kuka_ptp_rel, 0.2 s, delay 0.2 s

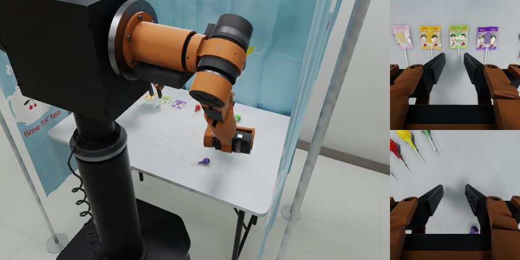R joints 126 -93 -99 -77 -3 106 36, 470 -230 68, 14 -8 -99, -47 -88 0, 44. L joints -118 -93 144 -77 -9 86 -52, 568 158 66, 26 -1 -97, -2 -100 0, 37. Camera -544 -562 902, 71 33 -63, 43 -90 1

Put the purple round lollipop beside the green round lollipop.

R: PTP_REL {A1 -9.79, A2 -4.60, A3 1.11, A4 -10.72, A5 -8.58, A6 1.95, A7 7.77}
R: GRIP(45.8)
L: GRIP(37.9)
